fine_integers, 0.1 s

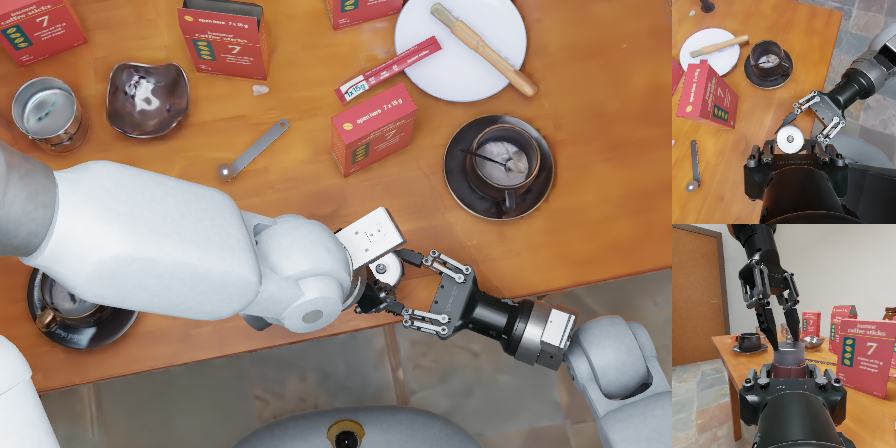R 313 -47 86, 47 88 -11, 88 -47 0, 52. L 308 -49 130, 14 -31 -94, -91 -41 0, 51. Camera 118 20 1273, 21 -2 -98, -10 -100 0
31330,-4716,8579,-16613,-10024,-14849,5193,30830,-4866,12988,24503,-15921,4385,5101

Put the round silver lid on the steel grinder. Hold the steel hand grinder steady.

31214,-4710,8394,-16674,-10032,-14771,1132,30807,-4772,12769,24542,-15906,4323,930
